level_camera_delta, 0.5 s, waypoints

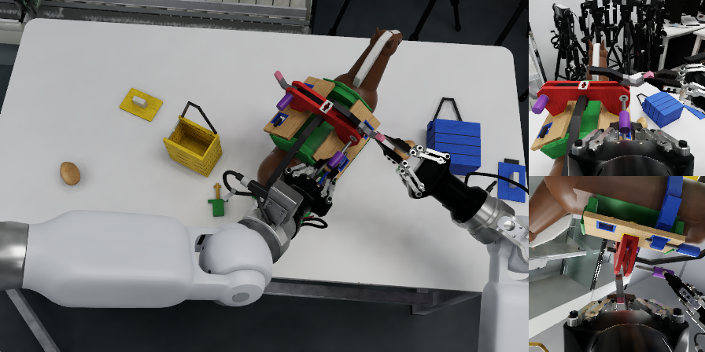R 190 783 360, -80 -22 56, -60 25 -76, 10. L 117 819 330, 53 50 68, 79 0 -61, 15. Camera 1081, 0 94 35, 100 0 0

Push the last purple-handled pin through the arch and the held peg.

R497502497499500501490 L500500500500500500485
